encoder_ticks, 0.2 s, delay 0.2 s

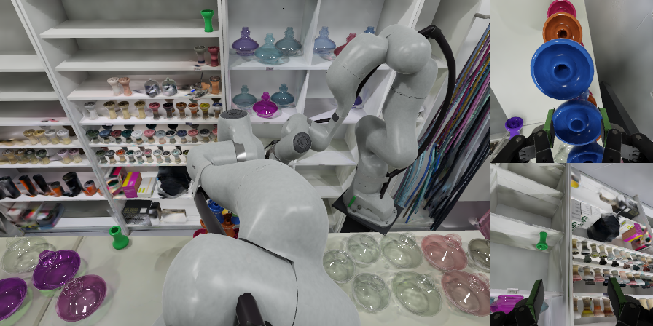R joints 62 -7 -25 -156 -89 145 -48, 393 -262 338, 63 -18 -75, 27 96 -1, 80. L joints 13 -35 -68 -134 -36 115 -67, 223 66 452, 0 0 -100, 56 -83 0, 55. Camera -206 473 1136, 53 -55 -65, -72 -69 0
2758,1972,1765,268,1040,3699,1507,80,2195,1653,1270,518,1636,3357,1287,55

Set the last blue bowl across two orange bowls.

2745,2031,1732,297,983,3734,1556,80,2192,1651,1274,521,1637,3350,1285,80
